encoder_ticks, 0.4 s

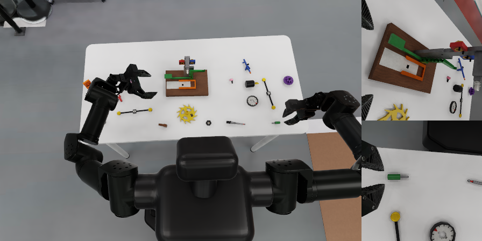R joints -33 -85 56 -89 -8 -8 62, 349 -466 59, -2 25 -97, 100 8 1, 22. L joints -33 45 -34 -81 20 18 -59, 536 179 97, 26 -76 -59, -94 -33 2, 95. Camera -24 57 1250, 30 0 -95, -2 -100 -1
1678,1085,2682,1038,1954,1961,2756,22,1669,2556,1667,1132,2276,2252,1374,95

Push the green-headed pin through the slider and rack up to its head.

1691,1125,2688,1062,1977,1966,2740,23,1669,2556,1667,1132,2276,2252,1374,95
